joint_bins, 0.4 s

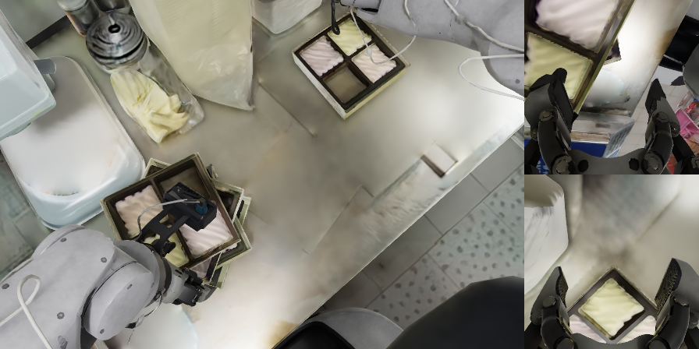R joints -167 51 124 -47 70 33 14, 584 -558 76, 37 -41 -83, -74 -67 0, 100. L joints -41 -67 43 -108 -26 -10 -43, 338 53 185, -7 -22 -97, -94 -30 14, 79. Camera 225 -2 881, 22 -18 -96, -64 -77 0

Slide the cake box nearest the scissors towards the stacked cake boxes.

124 129 129 132 129 126 127 212 128 128 128 128 128 128 128 167
